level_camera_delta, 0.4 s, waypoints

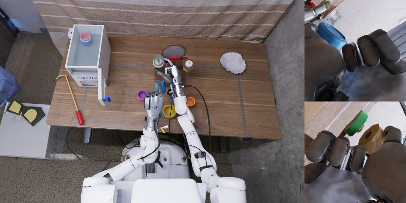R 48 1000 629, -89 0 46, -46 0 -89, 55, tips -55 -132 234, -56 -200 235, -22 -142 136, 2 -144 130, 17 -149 127. L 40 948 460, -8 44 89, -24 -88 41, 59, tips -78 136 216, -80 209 217, -40 149 120, -16 154 117, 1 158 112. Camera 1221, 1 93 38, 100 -1 0

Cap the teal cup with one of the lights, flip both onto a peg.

R500500500500500500480t500501500i500500500m500500500l500500500 L504514494493513468484t500500500i500500500l500500500
